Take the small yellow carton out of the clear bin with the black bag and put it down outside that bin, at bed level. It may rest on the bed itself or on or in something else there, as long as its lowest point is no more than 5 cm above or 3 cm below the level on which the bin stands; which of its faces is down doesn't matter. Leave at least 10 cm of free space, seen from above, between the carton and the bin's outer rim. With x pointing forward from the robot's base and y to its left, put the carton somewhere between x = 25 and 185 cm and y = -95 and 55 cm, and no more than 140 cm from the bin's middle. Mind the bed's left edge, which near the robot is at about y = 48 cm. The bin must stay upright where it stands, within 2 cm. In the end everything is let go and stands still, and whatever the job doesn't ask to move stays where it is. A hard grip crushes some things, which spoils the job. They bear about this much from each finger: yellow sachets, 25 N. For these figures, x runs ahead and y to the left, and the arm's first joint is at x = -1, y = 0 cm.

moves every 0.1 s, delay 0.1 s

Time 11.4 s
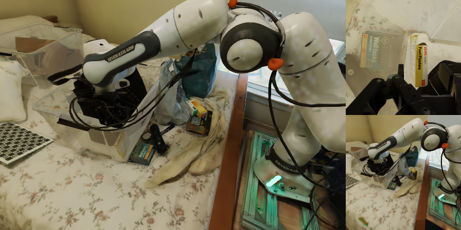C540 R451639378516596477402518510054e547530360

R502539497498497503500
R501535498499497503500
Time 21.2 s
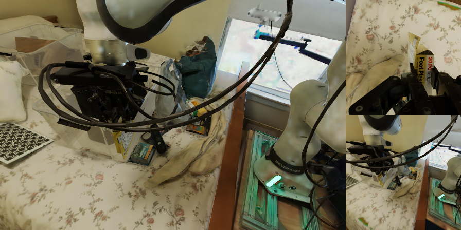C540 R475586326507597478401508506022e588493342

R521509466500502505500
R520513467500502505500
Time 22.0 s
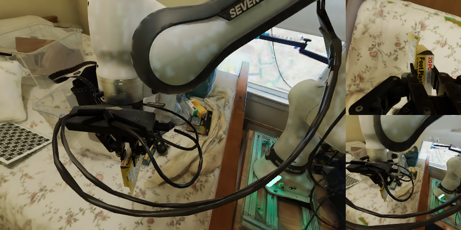C540 R484597307502598480400503506022e594491339

R512531484499502504500
R509535487499502505500
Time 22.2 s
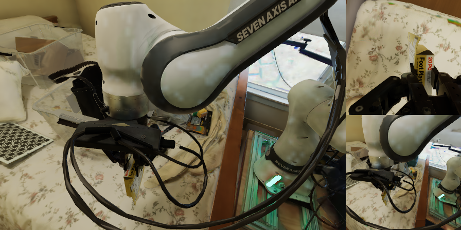C540 R486600305501598480400502506022e594491338

R508543489499502505500
R506536491499502504500
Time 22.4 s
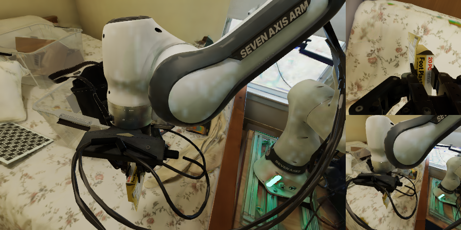C540 R487606303499598481400500506022e594492338

R504539493498501503500
R502541495498501503500
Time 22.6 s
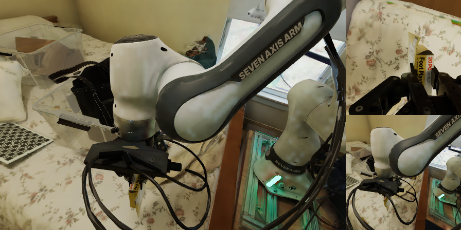C540 R488611302498598481400499506022e593492337

R501546496498501503500
R501538497
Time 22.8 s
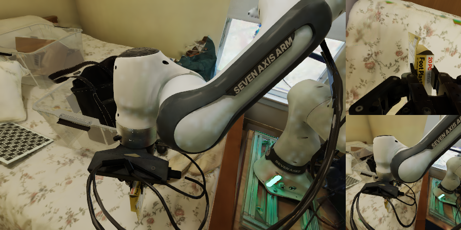C540 R488616302497598480400499507022e590493337

R500540497
R500541497
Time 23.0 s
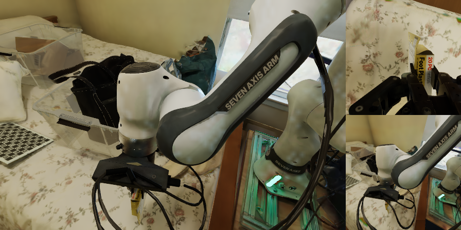C540 R488622302497598480400499508022e587494336

R500546497
R500538498
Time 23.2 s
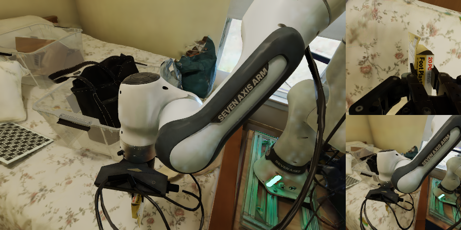C540 R488628301497598480400499508022e584496335

R500540498
R500542498
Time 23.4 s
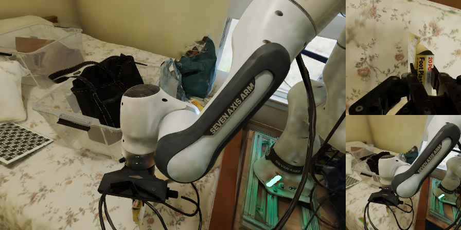C540 R488634301497598480400499508022e580498335

R500544498
R500538498
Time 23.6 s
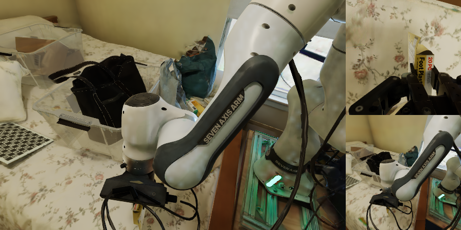C540 R488640301497598480400499508022e576500334

R499534499
R498528499
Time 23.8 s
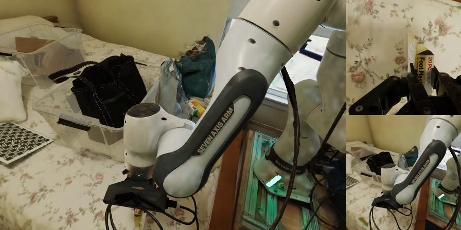C540 R489646301497598480400499508022e572502333

R497524498
R496521498
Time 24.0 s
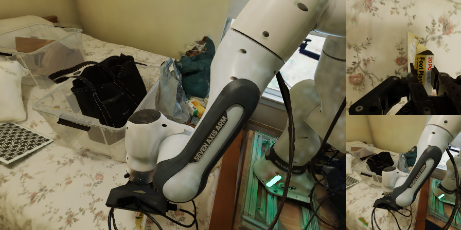C540 R489651301497598480400499508022e569504333

R495517498
R495514498
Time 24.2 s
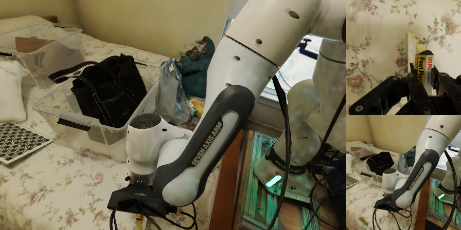C540 R489653301497598480400499508022e568505333

R495512499
R495511499
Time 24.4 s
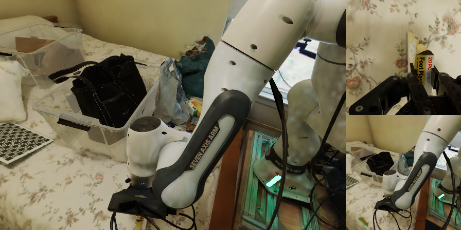C540 R489655301497598480400499508022e567506332

R495511499
R495511499
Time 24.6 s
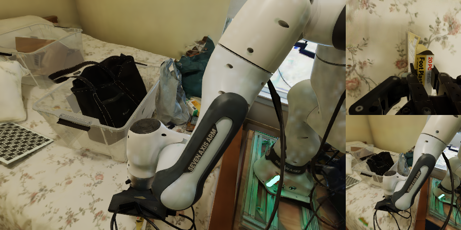C540 R489657301497598480400499508022e565507332

R496509499
R496507500
